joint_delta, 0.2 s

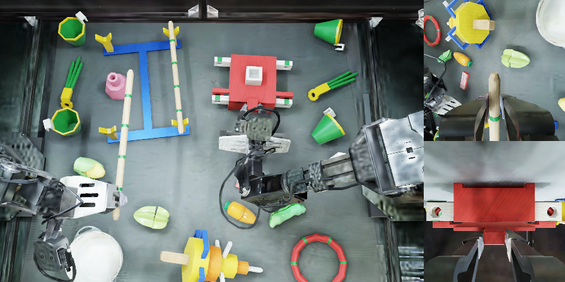R joints 8 26 27 -69 81 145, 150 -117 72, 95 -5 -32, 5 100 0, 24. L joints -20 -23 34 10 52 69, -76 147 206, -3 -48 -88, 5 88 -48, 9. Camera -151 -21 908, 26 0 -97, 0 -100 0

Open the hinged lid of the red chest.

R464396495561448386497 L500500500500500500491
